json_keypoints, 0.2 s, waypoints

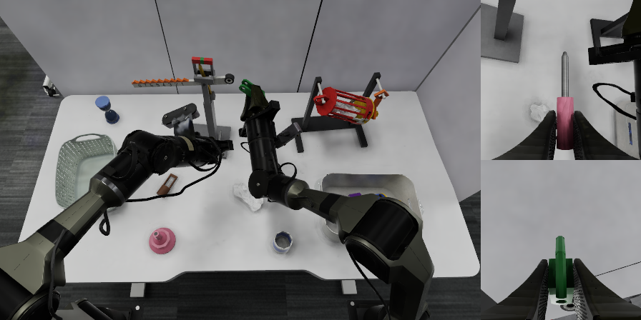R 474 -23 274, 99 10 13, 7 47 -88, 17. L 341 63 239, 43 -42 -80, -5 -89 45, 12. Camera -1 11 857, 46 0 -89, -1 -100 0
{"right": {"points": [355.9, -35.6, 258.2, 472.8, -32.3, 290.7, 475.5, -14.5, 257.9]}, "left": {"points": [289.4, 114.0, 334.6, 340.0, 48.7, 246.0, 341.6, 77.4, 231.6]}}

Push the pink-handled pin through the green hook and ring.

{"right": {"points": [356.3, -30.5, 254.4, 474.3, -23.0, 277.4, 475.4, -13.5, 259.8]}, "left": {"points": [310.8, 116.6, 367.0, 361.1, 45.1, 284.2, 362.8, 61.7, 273.3]}}
